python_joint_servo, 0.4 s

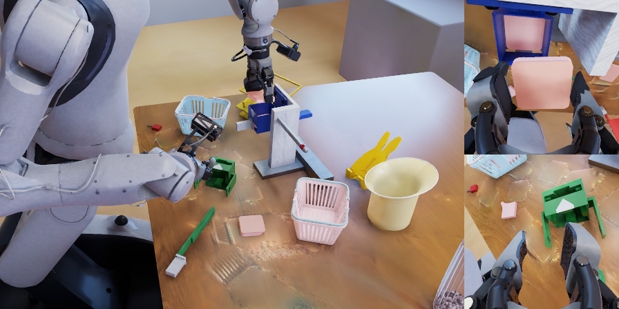R joints -113 -72 87 -120 -49 -46 50, 237 -59 128, 25 84 -48, 81 -45 -37, 39. L joints 130 90 -108 -104 -122 20 -13, 403 127 215, 11 -5 -99, 43 -90 9, 62. Camera 282 -989 822, 3 81 -59, 100 -3 0
right.servo_j([-1.975, -1.253, 1.515, -2.100, -0.860, -0.798, 0.878])
right.gripper.move(0.039)
left.servo_j([2.260, 1.577, -1.887, -1.811, -2.126, 0.349, -0.224])
left.gripper.move(0.062)

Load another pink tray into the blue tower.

right.servo_j([-2.033, -1.167, 1.356, -2.172, -1.410, -0.751, 0.685])
right.gripper.move(0.038)
left.servo_j([2.277, 1.692, -1.857, -1.886, -2.077, 0.303, 0.025])
left.gripper.move(0.045)
